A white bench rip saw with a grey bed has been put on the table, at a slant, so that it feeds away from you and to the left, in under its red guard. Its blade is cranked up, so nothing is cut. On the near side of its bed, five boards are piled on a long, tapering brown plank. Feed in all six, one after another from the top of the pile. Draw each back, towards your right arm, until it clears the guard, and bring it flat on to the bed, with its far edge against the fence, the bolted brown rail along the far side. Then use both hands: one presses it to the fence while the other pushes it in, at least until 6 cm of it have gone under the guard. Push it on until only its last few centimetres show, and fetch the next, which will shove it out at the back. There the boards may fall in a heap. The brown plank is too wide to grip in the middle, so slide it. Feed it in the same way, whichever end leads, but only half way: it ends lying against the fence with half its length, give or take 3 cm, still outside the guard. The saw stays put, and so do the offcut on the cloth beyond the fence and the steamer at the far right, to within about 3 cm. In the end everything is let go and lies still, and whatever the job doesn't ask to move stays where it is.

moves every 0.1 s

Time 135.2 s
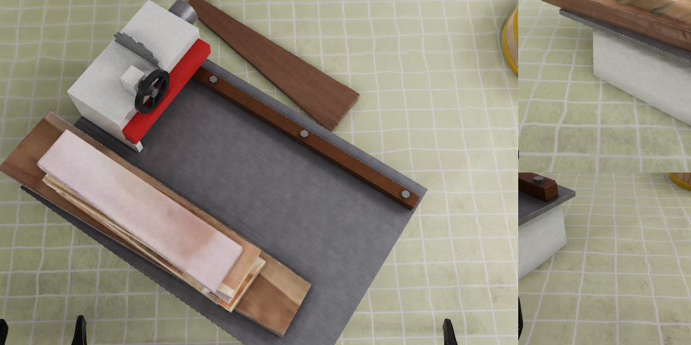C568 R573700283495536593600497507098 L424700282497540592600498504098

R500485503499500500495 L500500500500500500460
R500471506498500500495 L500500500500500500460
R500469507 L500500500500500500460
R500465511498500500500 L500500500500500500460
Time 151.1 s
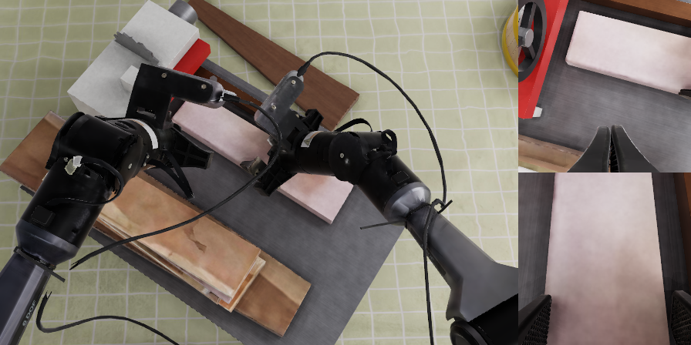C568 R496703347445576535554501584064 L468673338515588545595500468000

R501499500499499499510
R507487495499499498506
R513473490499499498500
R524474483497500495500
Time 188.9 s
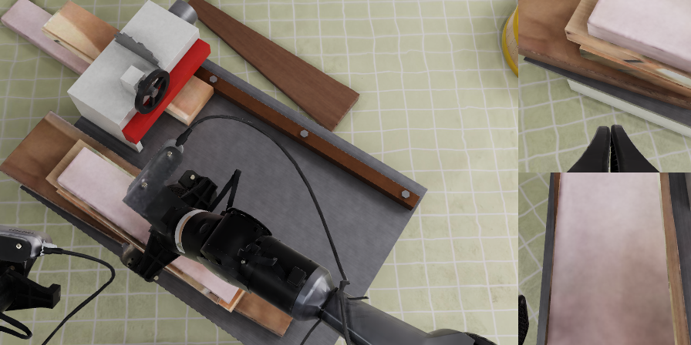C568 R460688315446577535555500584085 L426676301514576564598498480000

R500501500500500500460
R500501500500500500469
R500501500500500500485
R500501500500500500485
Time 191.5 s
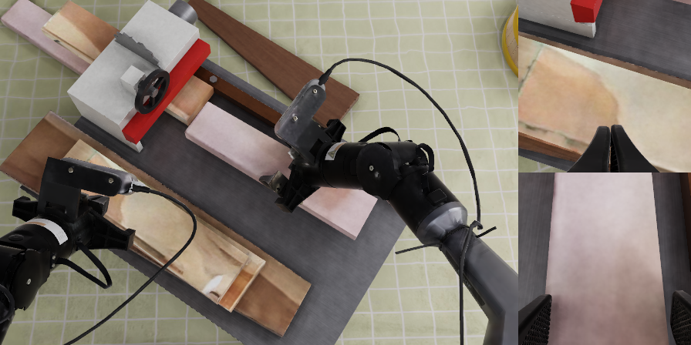C568 R503696338446578532553502585063 L447679319518581556596499471000

R502520512 L530503530496502501500
R500519510 L529503528496502501500
R494511511 L527503525495501502500
R490503512 L524504521495501503500
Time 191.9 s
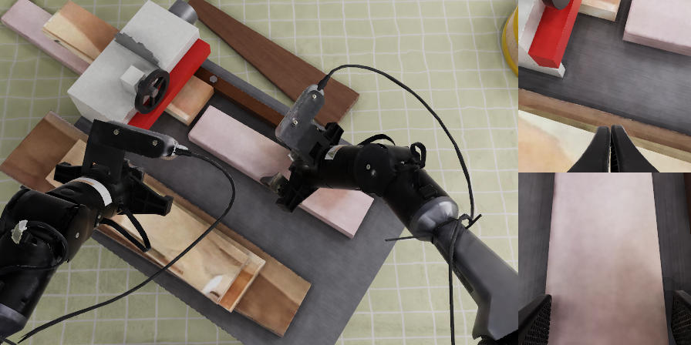C568 R503703341445577533553501585063 L458680329519583552595499468000

R488499511 L520504518494501503500
R489500510 L516504514495500502500
R492500506 L508503507496500502500
R492500505 L506502505496500502500
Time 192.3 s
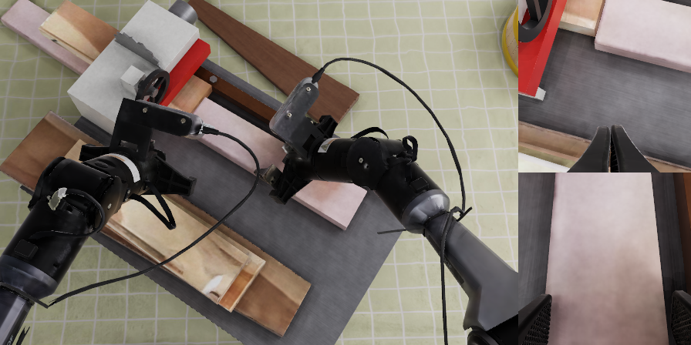C568 R501703344445576534553501585063 L463681334518585549595499468000

R490500505 L506502505496500502500
R490500506 L507502506497500502500
R490500505 L506502505497500502500
R491501504 L505502504497500502500
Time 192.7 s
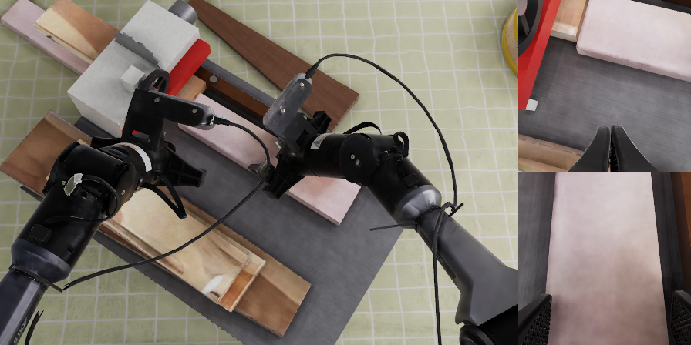C568 R499703346445576535553500585063 L466681336517587547595499468000

R492501503 L504502504497500502500
R492501503 L504502503497500502500
R493501502 L503502502497500501500
R494501501
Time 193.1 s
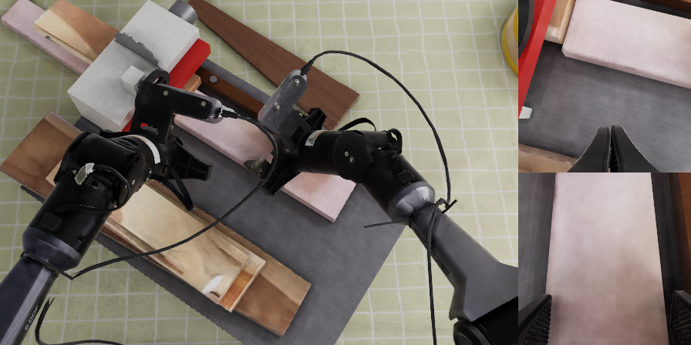C568 R497703347445576535554500584063 L468682338516587546595499468000

R496501500
R496501499
R497501499 L499501498
R497501499
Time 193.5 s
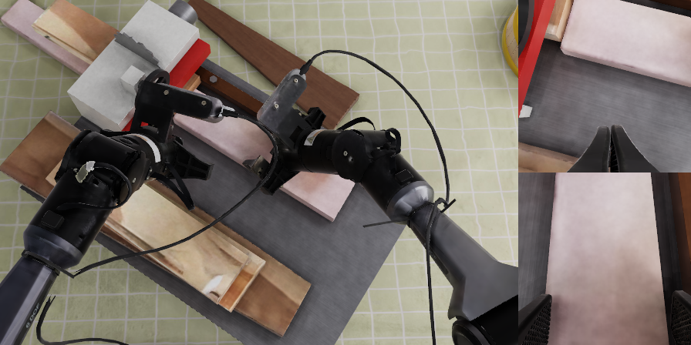C568 R497703347445576535554500584063 L468682338516588545595499468000

R497501499
R498501499
R498501498
R499501498
R499501499
R499501499
R499501499
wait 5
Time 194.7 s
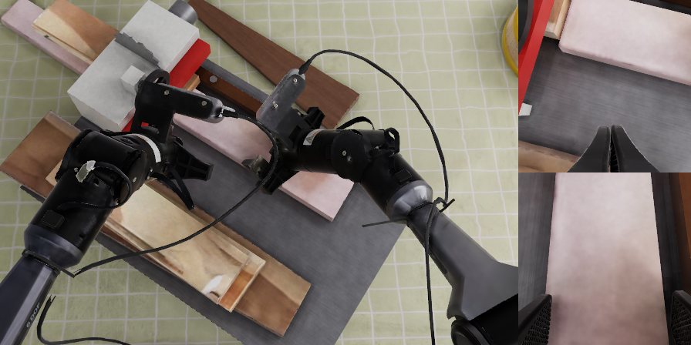C568 R497703347445576535554500584063 L468682338516588544595499468000

R499500499499500500514
R499499499499500500510
R506487495499500498506
R515471495500501498500
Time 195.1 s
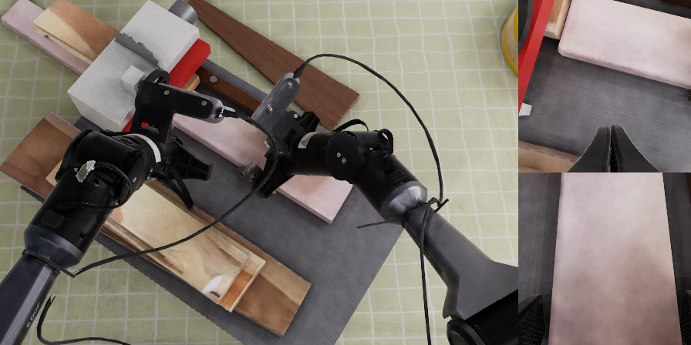C568 R495704345445577532553503584073 L468682338516588544595499468000

R528473489498501495500
R538477485498501493500
R543485483498502492500
R547492482497503490500 L510504499498499500500
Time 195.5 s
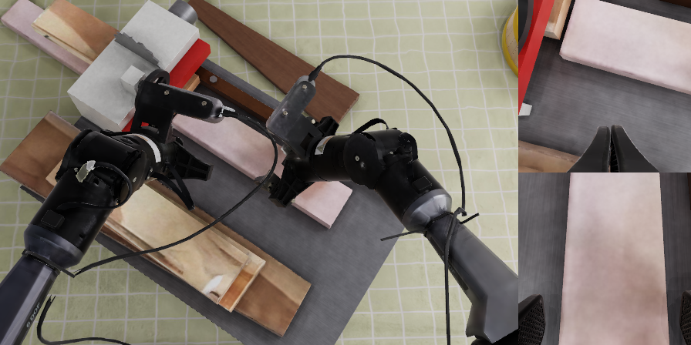C568 R503699339450582528553503585073 L468682338516588544595499468000

R548495481496503490500 L521509498496498500500
R547495481496503490500 L527513497495497501500
R540494485498502492500 L531516496494497501500
R534494489499502494500 L534517495493496501500
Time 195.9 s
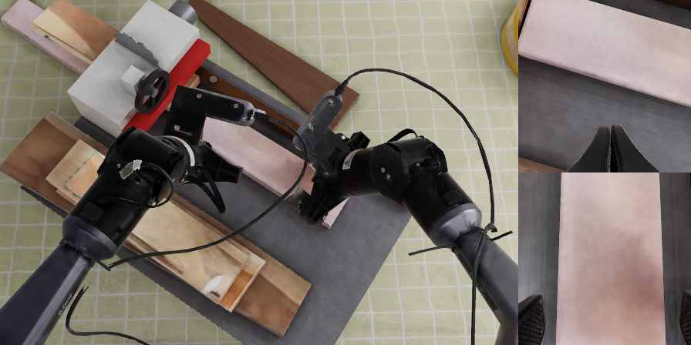C568 R514699332459588523554503584073 L478687337514591539595498470000

R529494492500502495500 L535517495493496500500
R528494492499502495500 L533521494492496501500
R528494492499502495500 L530525494492497501500
R526494493500502495500 L525524494494497501500
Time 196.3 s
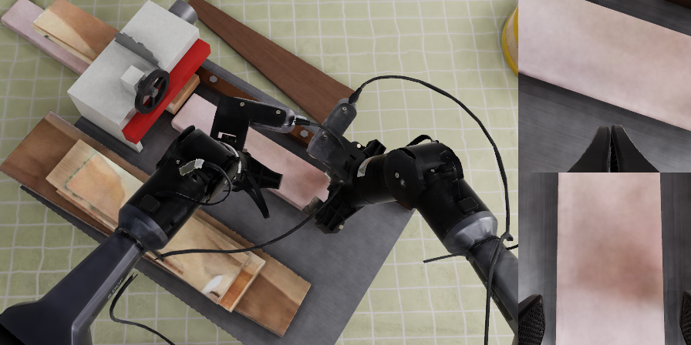C568 R520699328463591520555504584073 L490694334512594532596496473000

R526497493500502495500 L520528493495498502500
R527498492500502495500 L516530493495499502500
R523498495500502496500 L510522496497499501500
R523499495500502496500 L505515499
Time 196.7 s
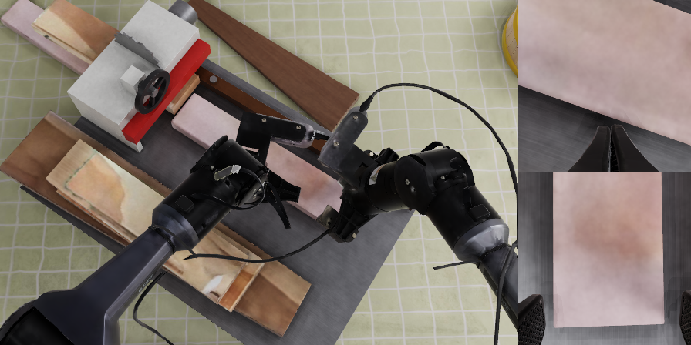C568 R525700325467593518555504583073 L495703332510596526597497474000

R524500494500502496500 L501511501
R524503494500502496500 L502508505
R523504495501502497500 L504506508
R518505498502501498500 L506502511
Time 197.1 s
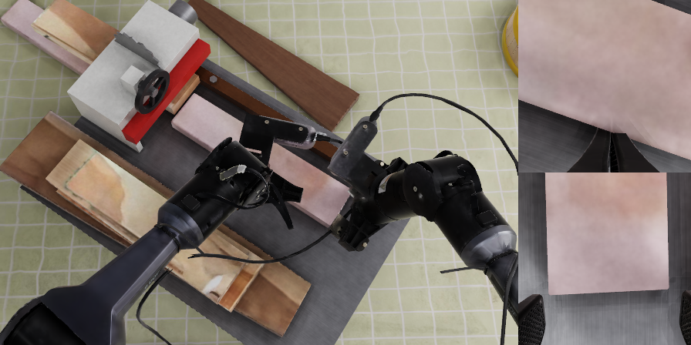C568 R529702322470594515556505582073 L496705333510596526597497475000

R514504501503501498500 L506499512
R511502504504500499500 L505498511
R510499505504500499500 L502498508
R509498505504500499500 L501498507
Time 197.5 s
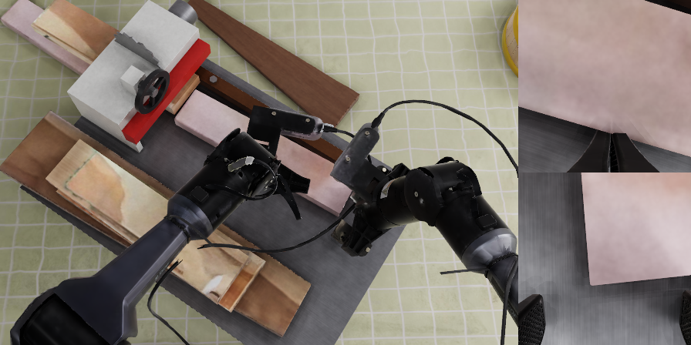C568 R530705321471595515556504583073 L498705336510596527597497475000

R509498505504501499500 L502498507
R509499505504501499500 L503498509
R509499505503501500500 L503498509
R509498505503501500500 L501498507
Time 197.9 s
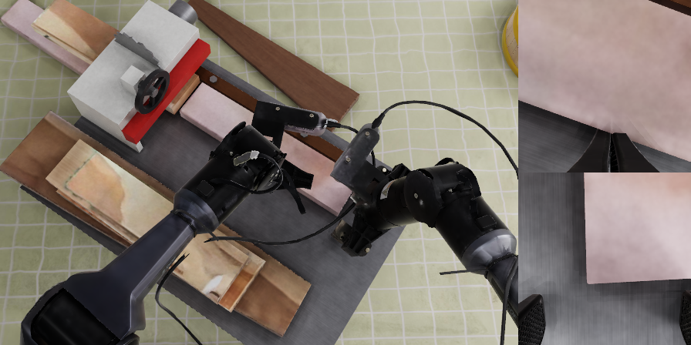C568 R531705321471594516556504583073 L499705337509596525597498475000

R509498504503500499500 L501498506
R509498504503501499500 L502498506
R509498504 L502498506
R509498504 L502498506
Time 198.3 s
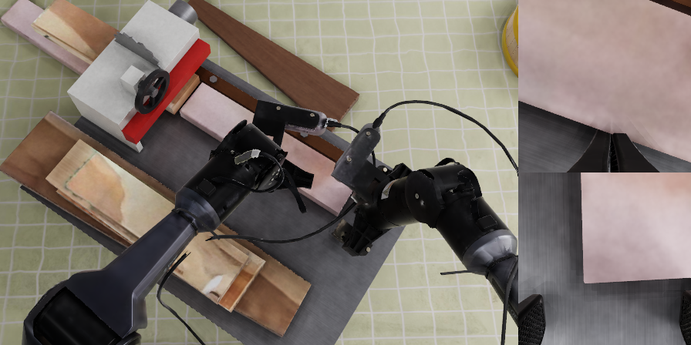C568 R531705321471594516557503582073 L499705337508596525597498475000

R508498503 L502498506
R505498502 L502498505
R503498501 L502498505
R501498501 L502498505
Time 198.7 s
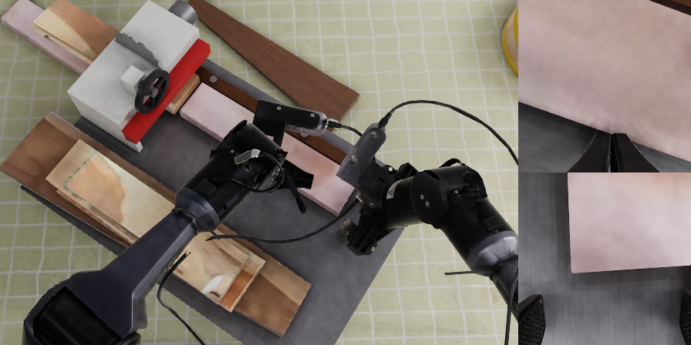C568 R533705322472594517557502582073 L499705337508596525597498475000

R500498501 L502498504
R499498501 L502498504
L502498504
L502498504
L502498504
L502499503
L502499503
L502499503
L502499503
L502498503
L502499503
R498499506500500500460 L502497502
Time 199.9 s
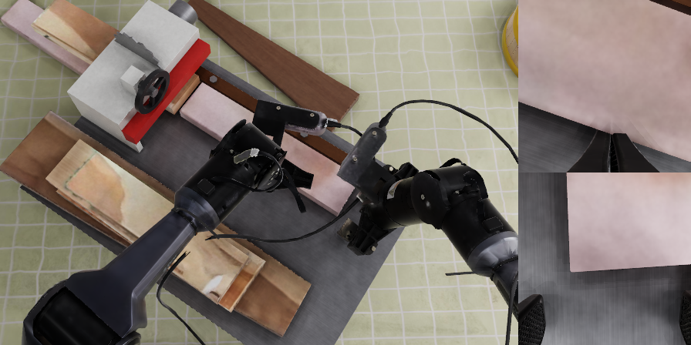C568 R533705322472594518557501582065 L499705337509597525597498475000

R495500511499501499460 L501495502
R493501514498501499460 L501496502
R492505512496502498475 L501496502
R490507508496501498489 L497496505
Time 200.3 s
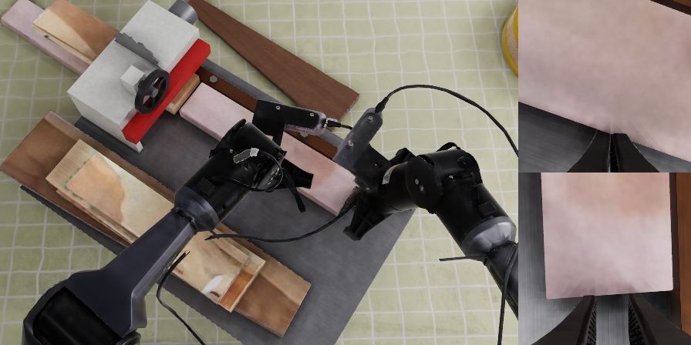C568 R532704327473595519557500582015 L499705337509597525597498475000

R486505508497501499500 L493496507
R482503510 L490496509
R480503511 L488496510
R478502512 L486496512
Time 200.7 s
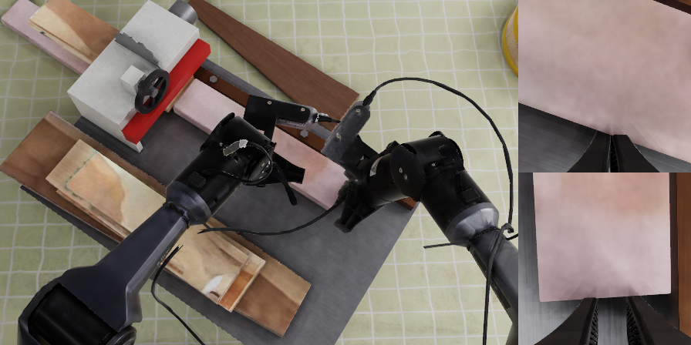C568 R529704329476596516557500582015 L495706339509597524597497475000

R477501512500502503500 L486495512
R477501512501502503500 L485495512
R477501512501502502500 L486495512
R477500513 L486495512
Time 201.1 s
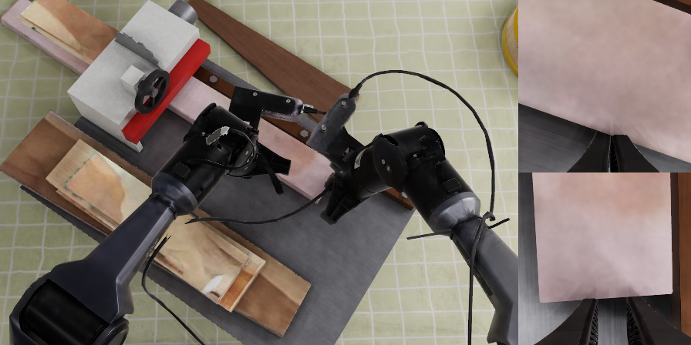C568 R524705332476596516557501582015 L491706343509597524597497475000

R477500513 L486496511
R477501513501501503500 L486495511
R478501513501501503500 L487495511
R477501513501501503500 L487495511
